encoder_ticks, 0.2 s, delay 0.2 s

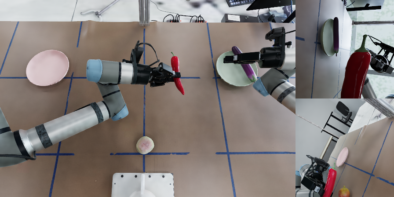R joints 60 -67 63 41 132 96, 543 -337 260, 16 94 -30, 41 -34 -85, 52. L joints -33 -145 -53 -196 -115 -111, 477 -134 238, 4 -96 -27, 7 -26 96, 28. Camera 182 -15 799, 35 -1 -94, -2 -100 1
2727,1285,2760,2517,3553,3144,52,1668,393,1447,-181,743,784,28

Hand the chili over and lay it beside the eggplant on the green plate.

2660,1366,2665,2761,3459,3430,51,1674,249,1703,-486,776,751,27
